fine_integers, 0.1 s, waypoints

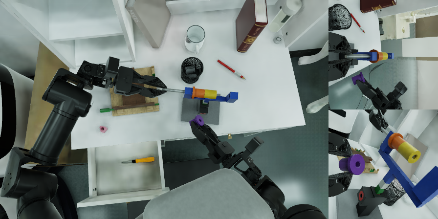R 313 -88 144, 82 48 -30, 11 -65 -75, 30. L 429 20 230, -20 -92 -34, -98 21 0, 10. Camera 201 41 1003, 20 -2 -98, -10 -99 0
31324,-8778,14376,-20145,3856,-11272,2953,42942,1972,22958,12717,-15744,8946,966

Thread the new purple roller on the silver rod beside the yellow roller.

32504,-11149,17155,-19386,6587,-10474,0,42945,2076,22963,12761,-15665,8927,0
